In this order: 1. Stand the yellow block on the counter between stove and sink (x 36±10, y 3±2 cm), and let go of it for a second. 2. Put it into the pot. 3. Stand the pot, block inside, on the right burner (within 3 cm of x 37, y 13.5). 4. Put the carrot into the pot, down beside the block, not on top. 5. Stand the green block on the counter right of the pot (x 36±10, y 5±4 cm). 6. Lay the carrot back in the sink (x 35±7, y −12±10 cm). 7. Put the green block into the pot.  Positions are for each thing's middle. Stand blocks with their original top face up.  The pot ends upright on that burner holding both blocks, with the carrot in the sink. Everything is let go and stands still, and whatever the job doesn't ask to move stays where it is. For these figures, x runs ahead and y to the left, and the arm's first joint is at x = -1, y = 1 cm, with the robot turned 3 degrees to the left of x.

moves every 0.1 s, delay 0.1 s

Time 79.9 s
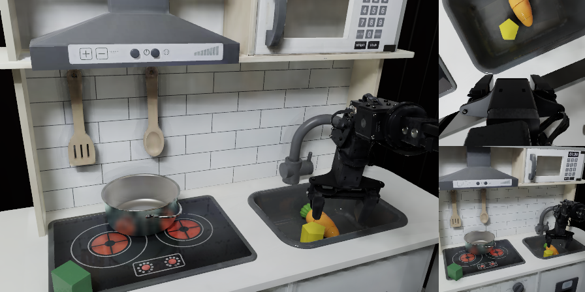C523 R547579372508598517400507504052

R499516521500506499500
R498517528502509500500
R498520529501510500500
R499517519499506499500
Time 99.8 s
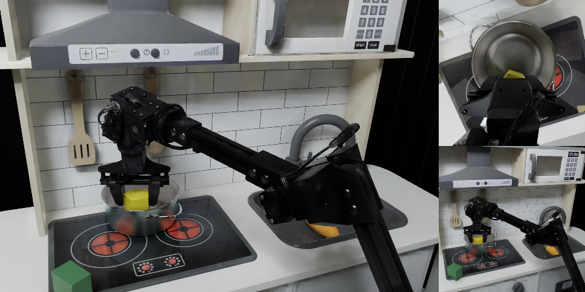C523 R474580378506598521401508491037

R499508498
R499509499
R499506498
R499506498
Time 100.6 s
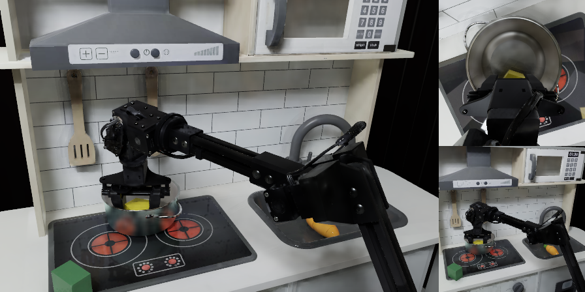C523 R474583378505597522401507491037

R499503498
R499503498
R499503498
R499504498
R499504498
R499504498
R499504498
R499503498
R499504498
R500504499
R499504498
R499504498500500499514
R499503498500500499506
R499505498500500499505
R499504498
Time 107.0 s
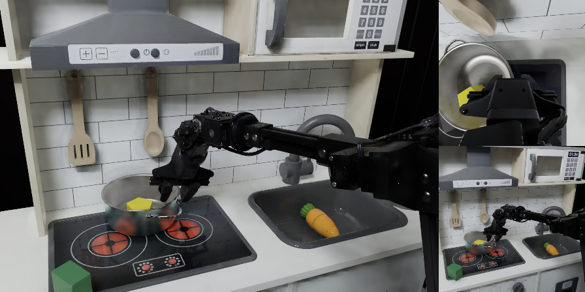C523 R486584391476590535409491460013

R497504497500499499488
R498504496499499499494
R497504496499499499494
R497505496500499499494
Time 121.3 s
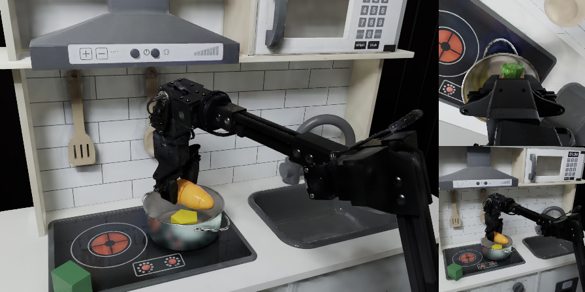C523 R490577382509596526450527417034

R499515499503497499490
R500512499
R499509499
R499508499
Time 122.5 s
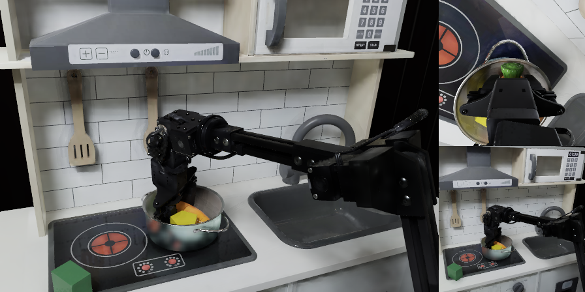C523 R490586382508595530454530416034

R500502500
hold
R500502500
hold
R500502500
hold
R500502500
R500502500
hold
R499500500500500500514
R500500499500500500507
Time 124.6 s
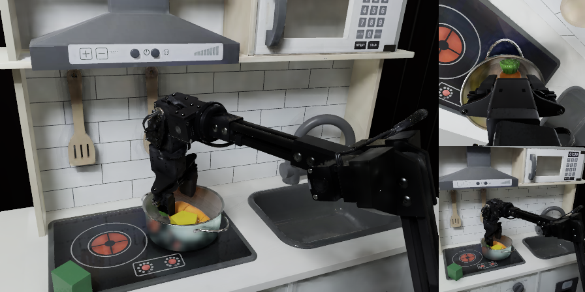C523 R489576380510595529453530417040

R477473468494500501500
R476483466494501501506
R475495465493501501506
R478499468493501501500
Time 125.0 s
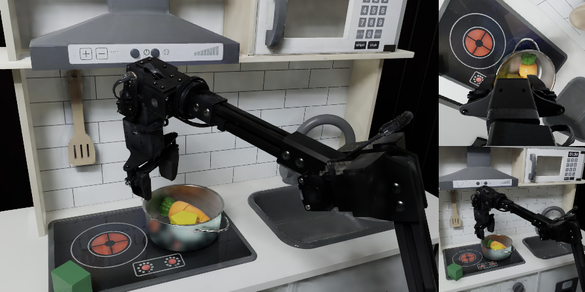C523 R481568369510597522450524417045

R478501469494501501500
R478504468494501501500
R479506468493500501500
R479508467493500501500
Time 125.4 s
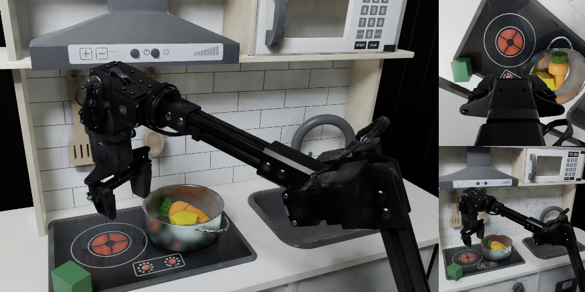C523 R473569357509599514447516416046

R480510470494501501500
R483510473495501501500
R488508481496500500500
R491507485497500500500
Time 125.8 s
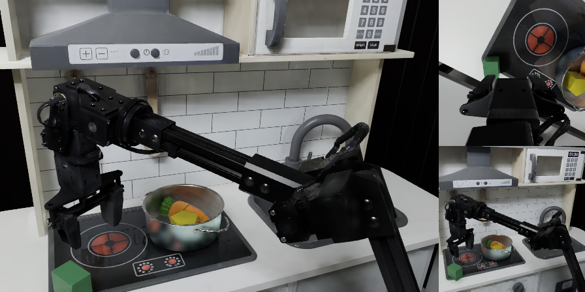C523 R466572347508599507446511417046

R492509487497501500500
R492508487497500500500
R493507489
R494507492498500501500
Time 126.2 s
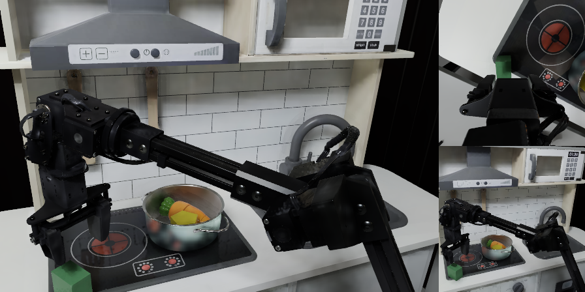C523 R464575343508600505445509417046

R496504494
R497505495
R497507496498500500500
R497508495
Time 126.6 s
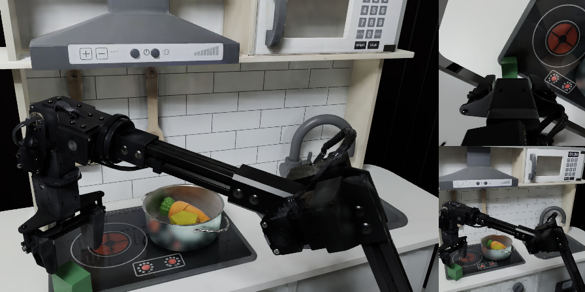C523 R463576341508600504444507417046

R498507496
R498505496
R499503497
R499501498
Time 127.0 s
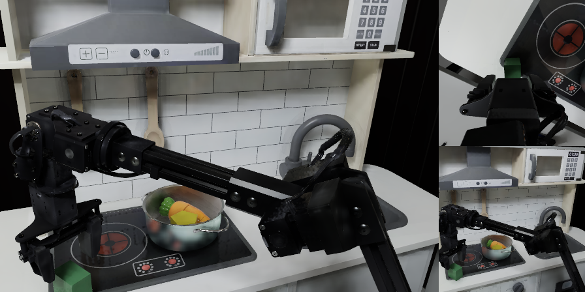C523 R462578341508600504444507417046

R499501498
hold
R499501498
R500501498
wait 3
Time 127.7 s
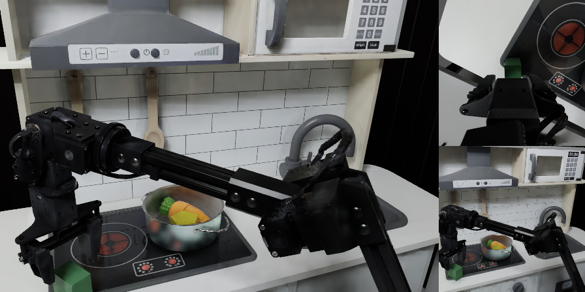C523 R462578341508600503444507417046

R499501498
hold
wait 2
R501504503499500502500
R503508506
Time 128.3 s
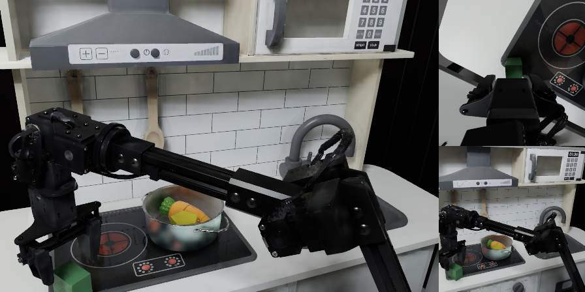C523 R462579340507600502444506417046

R504511505
R502511503501500501500
R502509503
R502506502
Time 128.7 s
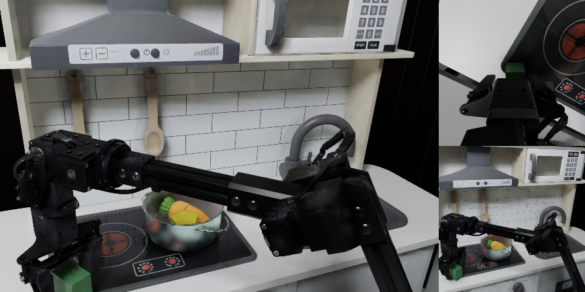C523 R462585340507600502444505417046

R501501503
R501499503
R501498502501500500460
R501498502501500501460
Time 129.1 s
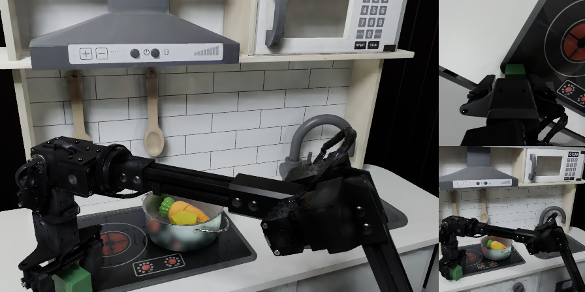C523 R462586340507600502444505417032

R501498502500499501468
R502497502500499500475
R501498502500500500475
R501498503501500500475
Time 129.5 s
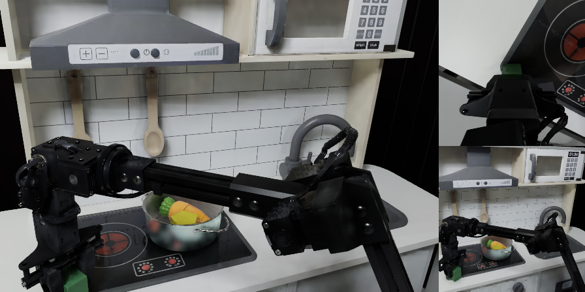C523 R462586340507600502444505417026

R504487505
R508475506
R521469514
R533464522
R538469525501502501490
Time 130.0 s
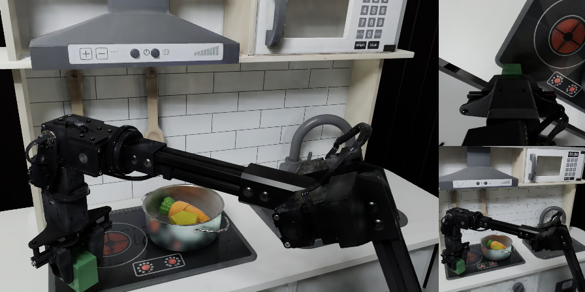C523 R468577344506600502444505417026

R536478523
R534482520
R524488514
R524489514
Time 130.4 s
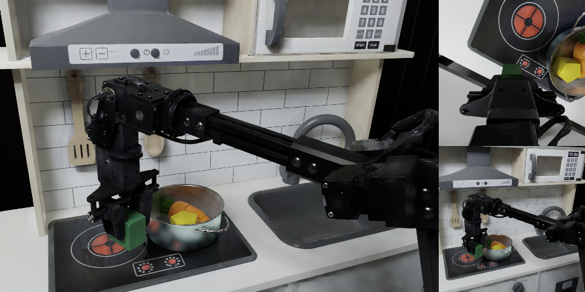C523 R480570351506600502442505419026

R530490516
R535488520501501500490
R526490515
R525493514
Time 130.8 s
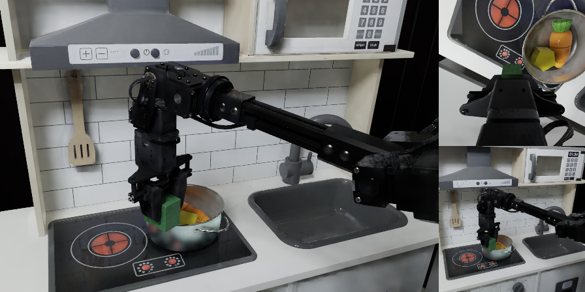C523 R490568357506600502441505419026

R531494516
R536494520501501499490
R527494515
R526498513
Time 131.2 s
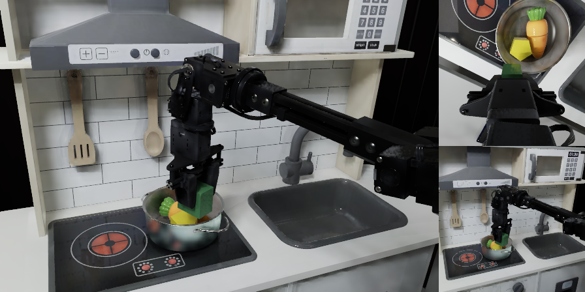C523 R500567363506600502441505419026

R531501516
R536501520
R526499515
R525505513501502500490
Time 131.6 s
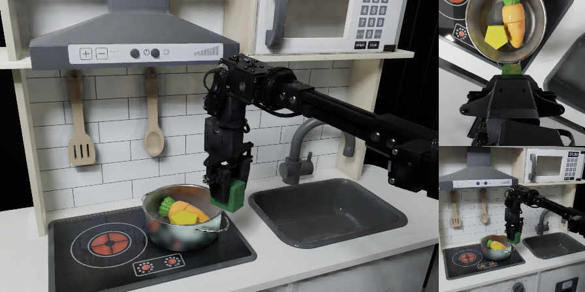C523 R511568368507600501441505419026

R528512515
R533515517
R526518513
R517522508
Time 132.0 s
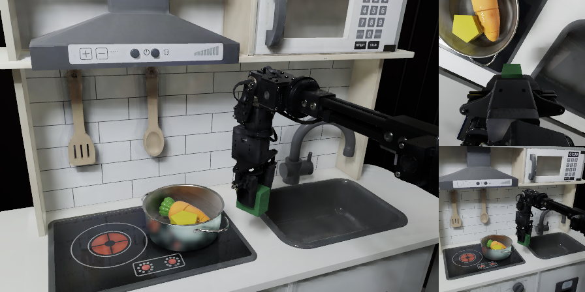C523 R520575373507600501440505420026

R511520504500500499490
R508513503
R506511502
R504512501
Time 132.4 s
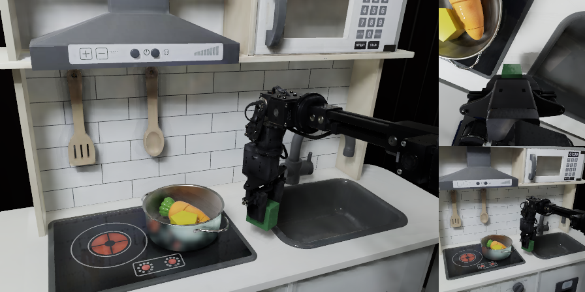C523 R522581374506600502439505421026

R503510501
R503508501
R502507501
R502507501
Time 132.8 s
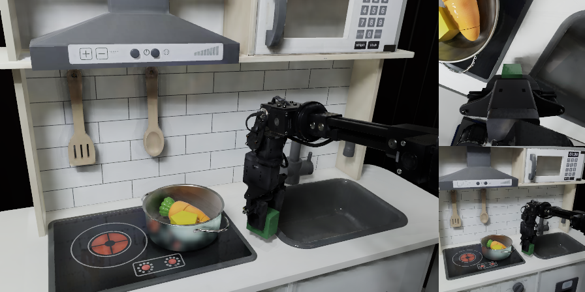C523 R523584374506600502439505421026

R503508501
R503508500
R502505501
R502501501
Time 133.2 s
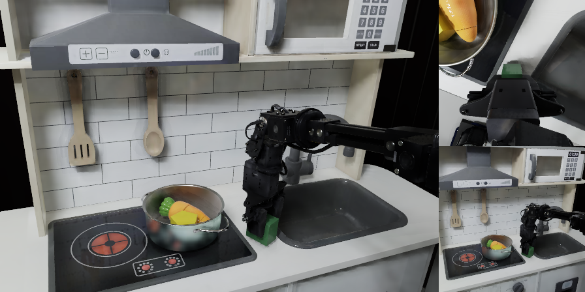C523 R523587374506600502439505421026

R503500502
R502500501
R502500501
R502500501
R502500501
R502500501
R502501501
R502500501
R502500501
R502500501
R502500501
R502500501
R502500501501499499518
